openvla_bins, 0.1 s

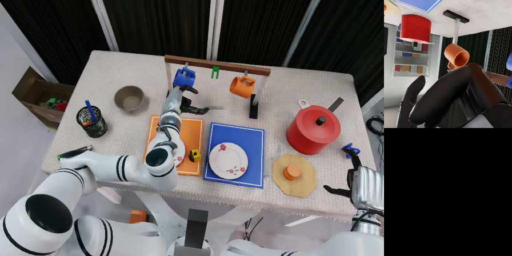R 413 122 706, -51 -33 79, 40 -91 -12, 104, tips -32 71 138, -36 164 134, -37 79 86, -44 88 62, -63 86 55. L 26 -83 764, 90 -18 41, -39 -75 54, 73, tips 8 81 130, 24 141 144, 24 83 82, 40 84 70, 57 81 61. Camera 834, 0 -47 -88

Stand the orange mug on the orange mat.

128 128 128 128 128 128 255 128 128 128 128 128 128 128 128 128 128 128 128 128 128 128 133 125 126 119 134 118 184 128 128 128 128 128 128 128 128 128 128 128 128 128 128 128
